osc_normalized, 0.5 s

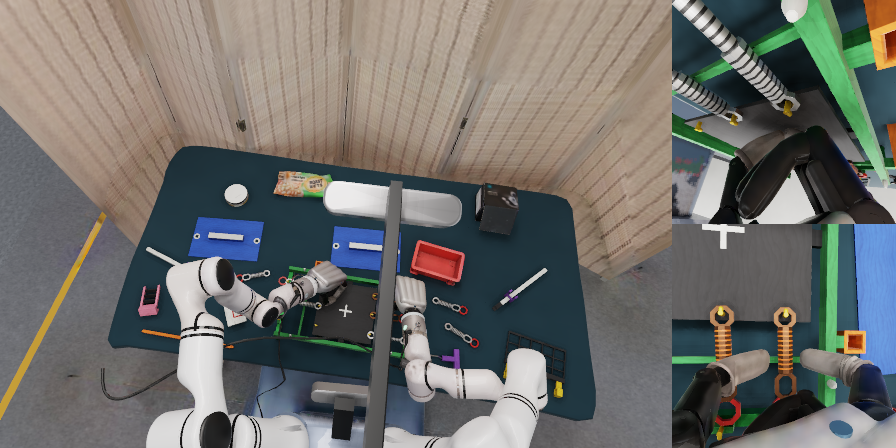R 387 -107 91, 14 34 -93, 99 -5 13, 23, tips 14 95 117, 4 120 150, -8 77 94, -25 82 78, -43 75 77. L 373 42 59, -45 -42 -79, 80 -58 -14, 0, tips 14 98 105, 43 104 136, 34 76 79, 51 74 70, 61 80 51. Camera 14 26 1205, 46 3 -89, 10 -99 2

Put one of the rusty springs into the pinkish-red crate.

[0.008, 0.019, -0.004, 0.001, -0.004, -0.003, 0.44, 0.000, 0.000, 0.000, 0.000, 0.000, 0.000, 0.000, 0.000, 0.000, 0.000, 0.000, 0.000, 0.000, 0.000, 0.000, 0.000, 0.000, 0.000, 0.000, 0.000, 0.000, 1.00, 0.000, 0.000, 0.000, 0.000, 0.000, 0.000, 0.000, 0.000, 0.000, 0.000, 0.000, 0.000, 0.000, 0.000, 0.000]
